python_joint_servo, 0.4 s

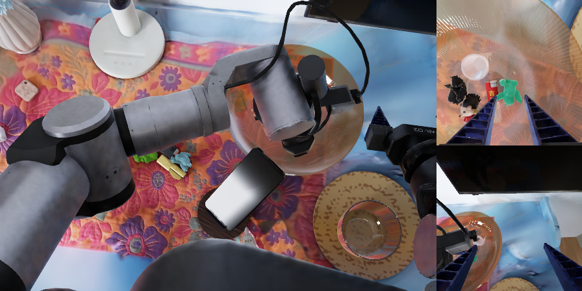R joints -10 -7 -7 -138 -14 87 -92, 434 -219 227, 80 12 -59, 14 -99 -2, 103. L joints -63 13 -54 -63 50 69 93, 420 -68 43, 15 -28 -95, -87 -50 1, 45. Camera 141 16 878, 25 7 -97, 26 -97 0
right.servo_j([-0.169, -0.119, -0.115, -2.417, -0.245, 1.522, -1.607])
right.gripper.move(0.103)
left.servo_j([-1.103, 0.225, -0.950, -1.103, 0.880, 1.208, 1.620])
left.gripper.move(0.045)

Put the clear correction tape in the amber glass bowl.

left.servo_j([-1.140, 0.406, -0.920, -1.396, 0.969, 1.361, 1.528])
